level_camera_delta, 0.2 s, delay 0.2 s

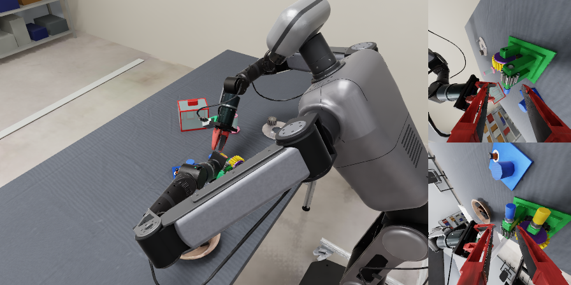R 16 773 941, -28 73 -62, 58 64 50, 39. L 22 780 846, 36 55 76, -44 81 -38, 51. Camera 906, 0 63 78, 100 0 0

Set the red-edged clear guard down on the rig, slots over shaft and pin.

R506490497501500500501 L493489493500499501501
